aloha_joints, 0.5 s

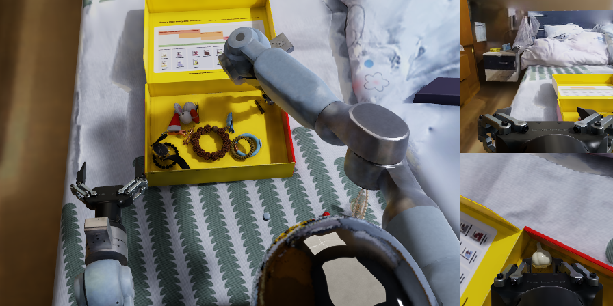R joints 11 86 -48 25 146 10 71, 709 -193 23, 19 -27 -94, -95 -30 -11, 31. L joints 73 -80 -31 -116 -8 24 5, 545 205 179, 96 -14 -24, -15 -99 -1, 103. Camera -41 104 1223, 46 -12 -88, -25 -97 0
[1.271, -1.399, -0.541, -2.018, -0.147, 0.420, 0.087, 1.00, 0.186, 1.496, -0.846, 0.444, 2.552, 0.168, 1.247, 0.30]

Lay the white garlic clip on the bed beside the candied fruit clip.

[1.271, -1.399, -0.541, -2.018, -0.147, 0.420, 0.087, 1.00, 0.249, 1.396, -0.842, 0.686, 2.552, 0.256, 1.394, 0.23]
